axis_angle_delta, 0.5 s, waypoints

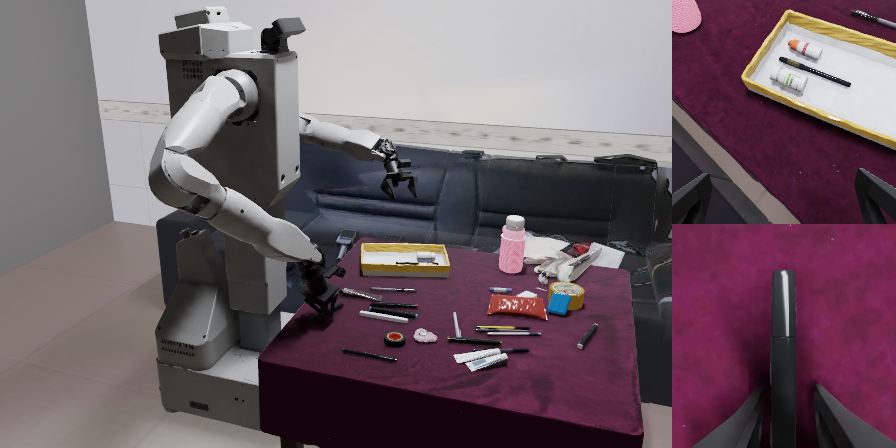R 369 -293 16, 14 32 -94, 93 -37 1, 31. L 447 359 189, 50 -57 -65, -75 -66 0, 89. Base. Head 0 60. Camera 926 -1807 880, -31 89 -34, 94 33 0

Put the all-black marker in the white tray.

right position: -0.4 0.3 -0.2; rotation: 0.53 0.82 -0.22 1.1; gripper: 0.0
left rotation: -0.03 1.00 -0.05 0.1
base: 0.0 0.0 0.0
